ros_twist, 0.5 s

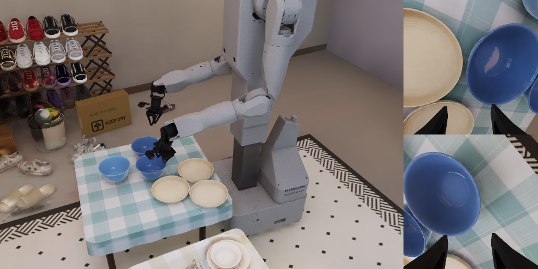R 480 -274 181, 25 20 -95, -63 -70 -32, 45. L 518 75 181, 16 -28 -95, 37 -87 32, 44. Base. Camera 820 1536 1343, -28 -78 -56, -94 33 0

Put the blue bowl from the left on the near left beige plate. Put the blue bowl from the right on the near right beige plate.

right_twist: {linear: {x: -0.008, y: -0.011, z: -0.016}, angular: {x: 0.04, y: 0.05, z: -0.06}}
right_gripper: {position: 0.045}
left_twist: {linear: {x: -0.007, y: -0.019, z: -0.017}, angular: {x: -0.04, y: 0.06, z: 0.03}}
left_gripper: {position: 0.044}
cmd_vel: {linear: {x: 0.000, y: 0.000}, angular: {z: 0.002}}
